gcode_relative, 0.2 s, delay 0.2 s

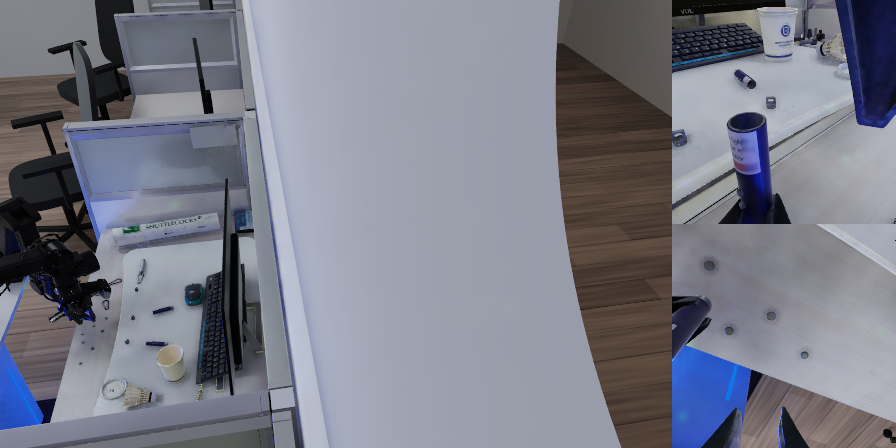R 315 -71 129, -3 -3 -100, 45 -89 1, 20. L 329 -16 80, 71 -70 -9, -70 -72 1, 12. Camera 874 -1278 1305, 13 79 -60, 99 -16 0

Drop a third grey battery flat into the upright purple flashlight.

T1 G91 G1 X-4.4 Y-13.6 Z-22.9 A0.1 B0.0 C0.8 S21.2
T2 G91 G1 X0.0 Y0.0 Z0.0 A0.0 B0.0 C0.0 S0.0
